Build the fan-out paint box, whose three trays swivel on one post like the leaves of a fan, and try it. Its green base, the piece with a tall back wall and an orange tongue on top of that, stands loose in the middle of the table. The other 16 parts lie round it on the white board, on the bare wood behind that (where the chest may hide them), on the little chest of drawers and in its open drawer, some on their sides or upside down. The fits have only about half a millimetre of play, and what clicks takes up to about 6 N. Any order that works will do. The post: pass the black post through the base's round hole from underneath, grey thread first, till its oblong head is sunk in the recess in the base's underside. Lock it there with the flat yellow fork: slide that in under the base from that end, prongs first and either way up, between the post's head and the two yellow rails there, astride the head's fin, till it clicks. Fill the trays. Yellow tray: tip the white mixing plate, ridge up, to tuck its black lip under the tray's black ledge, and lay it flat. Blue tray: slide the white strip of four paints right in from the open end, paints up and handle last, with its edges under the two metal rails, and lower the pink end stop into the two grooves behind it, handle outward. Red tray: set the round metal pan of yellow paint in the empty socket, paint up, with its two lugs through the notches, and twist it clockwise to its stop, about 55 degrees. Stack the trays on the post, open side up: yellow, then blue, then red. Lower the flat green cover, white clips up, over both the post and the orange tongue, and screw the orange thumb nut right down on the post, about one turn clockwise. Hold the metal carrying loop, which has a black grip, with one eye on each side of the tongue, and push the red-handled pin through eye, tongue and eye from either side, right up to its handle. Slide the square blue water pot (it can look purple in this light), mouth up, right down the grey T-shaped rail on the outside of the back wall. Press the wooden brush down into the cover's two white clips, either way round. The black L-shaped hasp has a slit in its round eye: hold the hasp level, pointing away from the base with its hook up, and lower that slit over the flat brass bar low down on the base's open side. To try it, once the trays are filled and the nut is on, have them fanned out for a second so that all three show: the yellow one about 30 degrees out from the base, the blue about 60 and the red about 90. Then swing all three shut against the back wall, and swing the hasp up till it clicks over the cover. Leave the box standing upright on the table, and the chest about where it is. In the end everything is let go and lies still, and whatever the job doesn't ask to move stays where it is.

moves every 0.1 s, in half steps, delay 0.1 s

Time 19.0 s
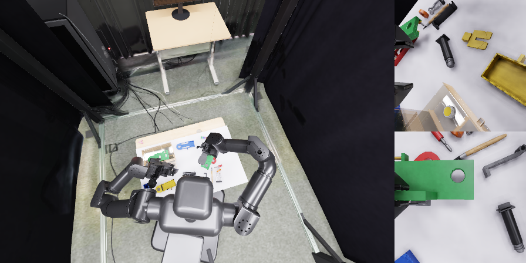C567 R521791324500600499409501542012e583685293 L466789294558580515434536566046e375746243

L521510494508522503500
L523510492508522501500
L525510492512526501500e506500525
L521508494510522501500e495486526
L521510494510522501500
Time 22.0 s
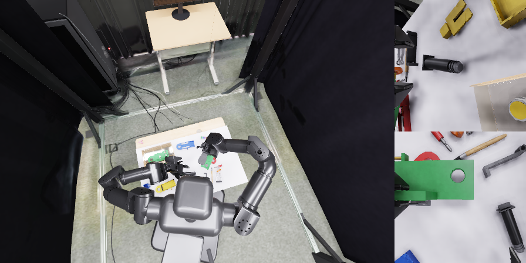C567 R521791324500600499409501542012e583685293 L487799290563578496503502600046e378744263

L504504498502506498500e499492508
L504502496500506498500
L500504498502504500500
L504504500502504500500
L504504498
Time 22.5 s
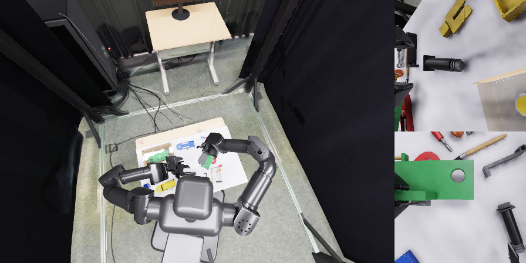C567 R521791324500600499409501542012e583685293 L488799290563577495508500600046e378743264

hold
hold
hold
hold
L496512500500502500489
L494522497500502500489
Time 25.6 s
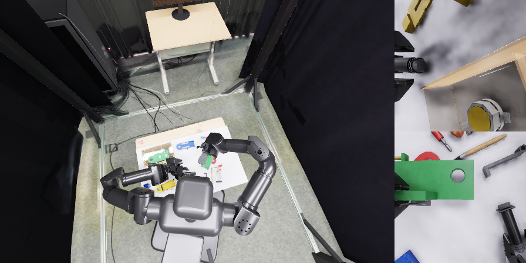C567 R521791324500600499409501542012e583685293 L485814290562578494510500600035e378744261

L500506498
L500504498
L502504498
L502504498
hold
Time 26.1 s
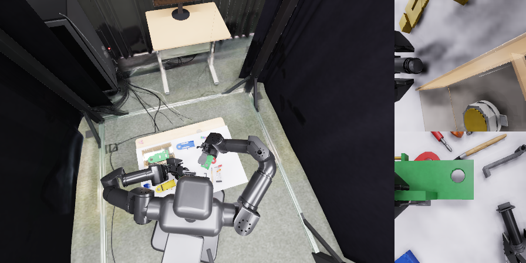C567 R521791324500600499409501542012e583685293 L486815290562578494510500600035e378745261

hold
hold
hold
L500500500500500500465
L500500500500500500465
L500500500500500500477
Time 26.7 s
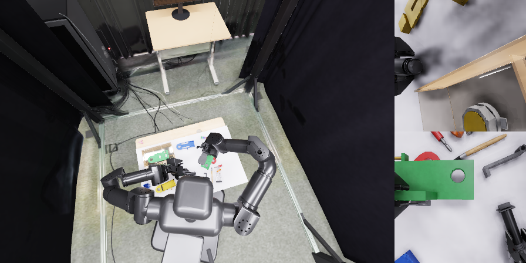C567 R521791324500600499409501542012e583685293 L486816290562578494510500600021e378745261

L500500500500500500480
L500500500500500500480
L500500500500500500480
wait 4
L500488500496498500490
L500476502494496499490
L499468506496494500490
L499468506498494502490
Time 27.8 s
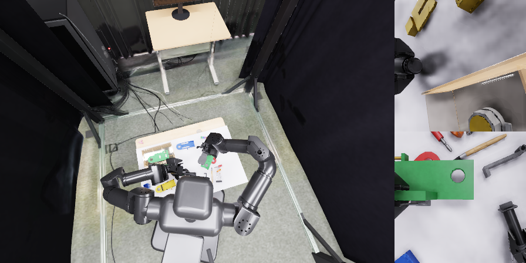C567 R521791324500600499409501542012e583685293 L486812289563577493507504600021e378745261

L500474504498496502490
L503478506488488499490
L503480508478478500490
L501482512476474502490
L501482514478472502490
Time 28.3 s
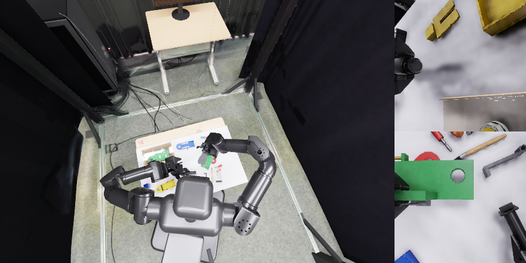C567 R521791324500600499409501542012e583685293 L486807289563577490493518598021e380747262

L501484512476472502490
L501484510476474502490
L501484514476474502490
L501484512476474502490
L501484514474474501490
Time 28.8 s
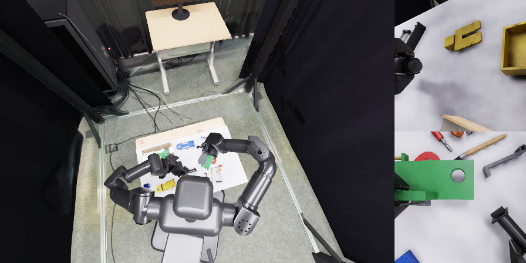C567 R521791324500600499409501542012e583685293 L487803291564576488470539587021e385752263

L501484512474474501490e509502513
L501486514474474501490e500490518
L497488512474474503490
L499488510474474503490
L501486508474476503490
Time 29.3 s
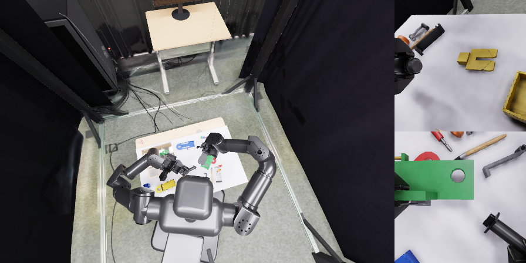C567 R521791324500600499409501542012e583685293 L487799292566573485451558565021e387753265

L503486508474476503490
L501488508473476505490e491482511
L499488506473476505490e489482507
L499488506473476505490
L502490504473476505490
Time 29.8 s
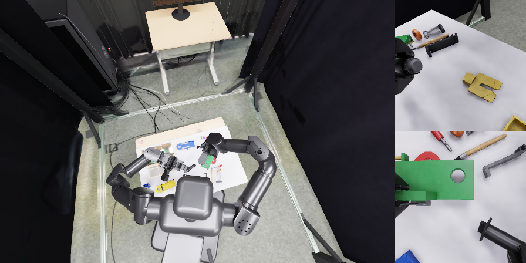C567 R521791324500600499409501542012e583685293 L488795294567572482437569537021e386751267

L501490506473476505490
L500492504472476503490
L499496506473476505490
L500502504473478507490
L502504502471478505490
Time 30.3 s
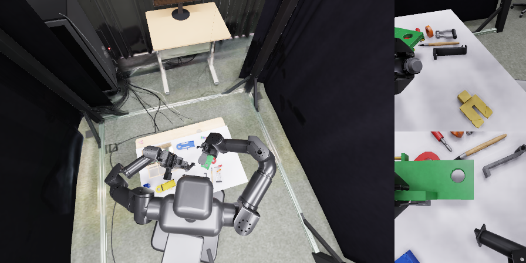C567 R521791324500600499409501542012e583685293 L489793295568570479429570504021e384750266

L502506504471476505490
L502506504473476505490
L502504502473478505490
L502502502471480507490
L502502504471478507490
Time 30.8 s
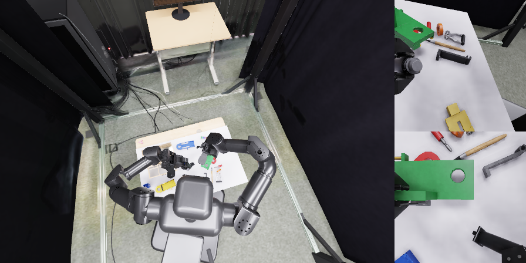C567 R521791324500600499409501542012e583685293 L489795297569568475428563471021e384750264

L504502504473478505490
L502502500473478507490
L502502502471478507490
L502502502471480507490e505512488
L502502504473480507490e507514491
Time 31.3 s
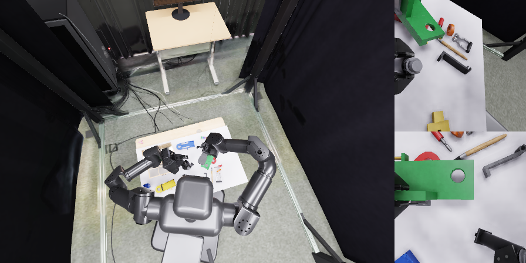C567 R521791324500600499409501542012e583685293 L490796298570566472433546442021e384751263

L504498502486488503490
L504498502488488503490
L504498504482486504490
L504498502482488504490
L502498504483486504490
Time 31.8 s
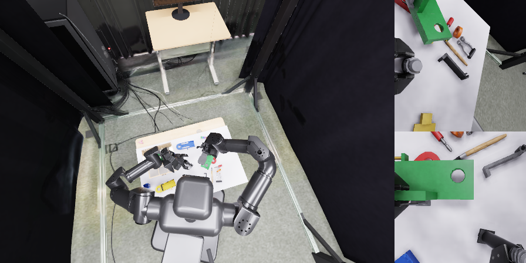C567 R521791324500600499409501542012e583685293 L491796298571564470440533427021e385753261

L502498504482486504490
L504498504482486504490
L504500504481486506490
L504498504481486506490
L504496504483488504490
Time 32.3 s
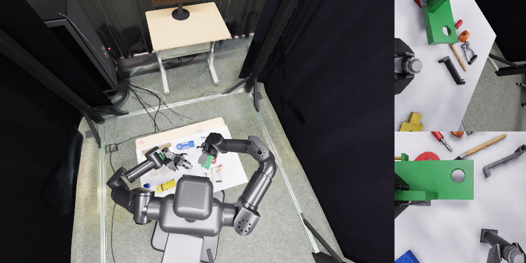C567 R521791324500600499409501542012e583685293 L491797299571563468449515415021e386754262

L501496506483488504490
L501498506481486506490
L503498506481486506490
L504496502492492503490
L502496502
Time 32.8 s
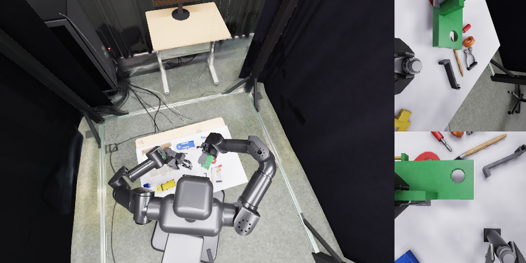C567 R521791324500600499409501542012e583685293 L492797300572561467458500409021e387755262

L500496502
hold
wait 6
L500504500
L500508502
L500510502
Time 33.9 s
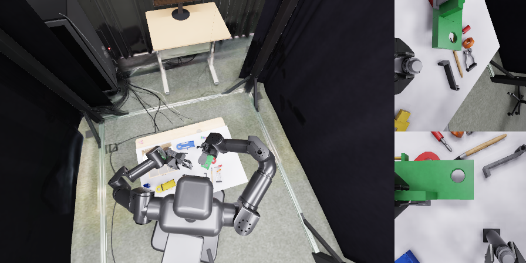C567 R521791324500600499409501542012e583685293 L491797301572561467458501409021e387755262

L502510500
L502508500
L502508500
L500508498
L500508498
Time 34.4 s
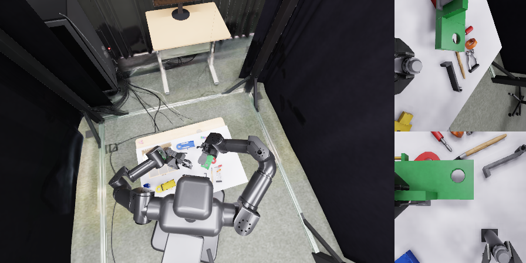C567 R521791324500600499409501542012e583685293 L491799301572561467458501409021e388756262

L500508500
L502506500
L502506498500502502490
L502504498
L502504500
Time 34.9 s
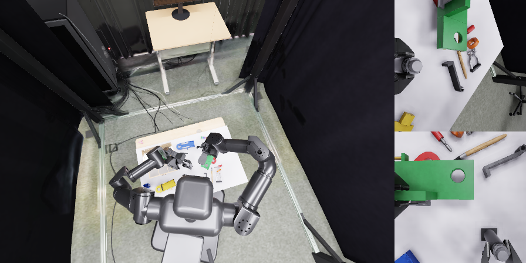C567 R521791324500600499409501542012e583685293 L491800301571562467458501409021e388756262

L500506500
L500508498
L500506498
L502506498
L502506498
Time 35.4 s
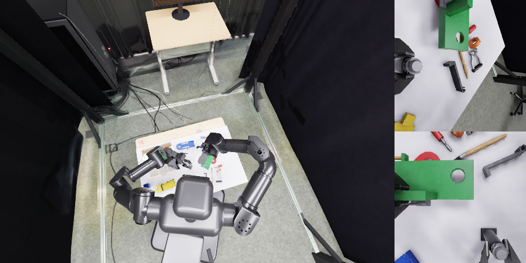C567 R521791324500600499409501542012e583685293 L491801301571562467458500409021e388756263

L502504498
hold
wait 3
L500502500500500500518
L500502500500500500518
L500500500500500500515
